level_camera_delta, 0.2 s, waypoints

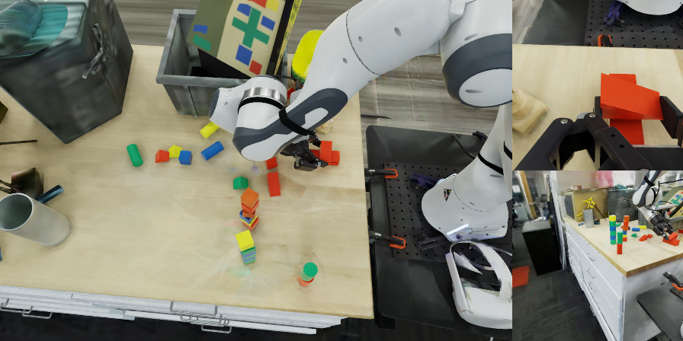R 181 788 452, 81 58 -4, -6 0 -100, 57. Camera 824, 0 89 46, 100 0 0

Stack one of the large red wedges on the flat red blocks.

R499478501534514522460
